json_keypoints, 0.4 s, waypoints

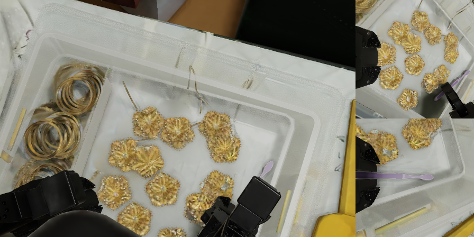R 225 -90 19, 40 -14 -91, -34 -94 -1, 13. L 174 163 98, 30 -40 -87, -81 -59 0, 0. Camera 162 5 977, 21 6 -98, 26 -96 0
{"right": {"points": [177.3, -73.6, 128.0, 230.9, -74.3, 19.4, 219.5, -105.7, 19.1]}, "left": {"points": [138.9, 211.5, 202.1, 166.3, 157.2, 98.1, 182.4, 169.0, 98.1]}}

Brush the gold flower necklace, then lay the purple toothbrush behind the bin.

{"right": {"points": [169.6, -69.6, 153.5, 220.2, -71.9, 44.2, 215.3, -91.4, 44.3]}, "left": {"points": [164.9, 192.5, 162.2, 192.2, 138.4, 58.1, 208.4, 150.2, 58.2]}}
